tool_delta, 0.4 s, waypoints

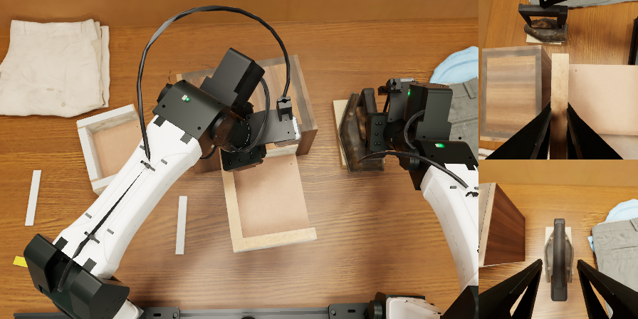R 282 740 355, -2 78 63, 100 -1 5, 54. L 29 668 269, 43 90 12, 15 6 -99, 18. Camera 907, -1 94 35, 100 1 0

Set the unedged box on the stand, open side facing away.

R500500500500500500501 L491447474527499429482
